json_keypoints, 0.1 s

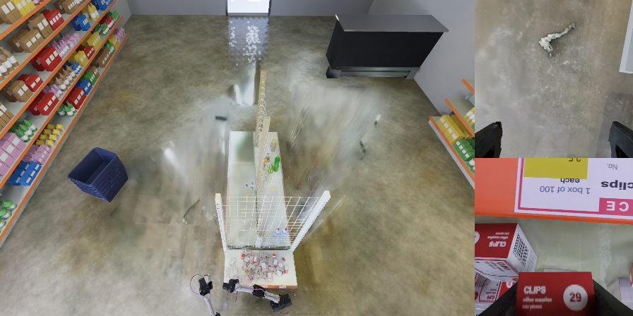R 327 59 172, 46 -28 -84, 36 93 -11, 37. L 367 340 301, 40 -7 -91, -18 -98 0, 68. Camera -90 180 2831, 57 -20 -79, -33 -94 0
{"right": {"points": [271.7, 92.6, 273.5, 316.8, 32.7, 175.6, 337.5, 85.5, 169.4]}, "left": {"points": [319.1, 348.6, 411.0, 359.3, 296.4, 301.4, 375.3, 383.3, 301.5]}}

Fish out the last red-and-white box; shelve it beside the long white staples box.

{"right": {"points": [280.4, 92.2, 268.6, 335.2, 59.5, 166.5, 342.0, 78.3, 166.1]}, "left": {"points": [319.2, 348.5, 411.3, 359.2, 295.8, 301.6, 375.4, 383.9, 301.7]}}
